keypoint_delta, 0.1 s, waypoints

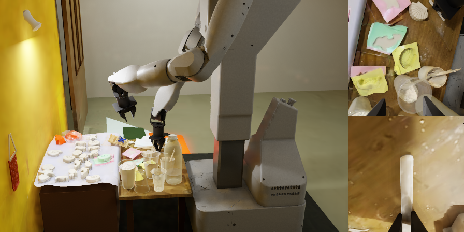R -85 928 1991, 0 100 0, -43 0 -90, 8. L -210 651 1760, 17 90 39, 89 -31 33, 34. Base. Camera 940, 0 34 94, 100 0 0

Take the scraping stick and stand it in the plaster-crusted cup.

R499499496498500497502500505 L500500500504499501496501499 B500500500
